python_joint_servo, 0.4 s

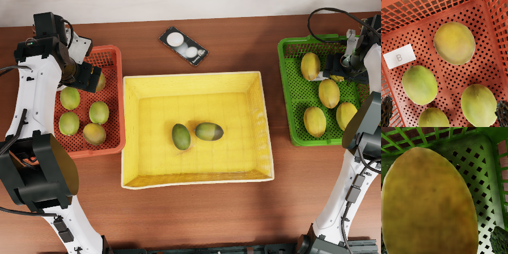R joints -22 144 124 -55 -2 -7, 511 -444 29, 25 -5 -97, -24 -97 -1, 81. L joints 8 120 106 -59 -2 24, 474 319 142, 30 8 -95, -25 -96 -16, 86. Camera 41 24 898, 35 0 -94, -4 -100 -1
right.servo_j([-0.382, 2.514, 2.158, -0.965, -0.042, -0.118])
right.gripper.move(0.081)
left.servo_j([0.134, 2.089, 1.858, -1.023, -0.039, 0.412])
left.gripper.move(0.086)

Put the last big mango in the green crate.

right.servo_j([-0.389, 2.436, 2.214, -1.096, -0.040, -0.120])
right.gripper.move(0.082)
left.servo_j([0.135, 2.094, 1.854, -1.023, -0.037, 0.414])
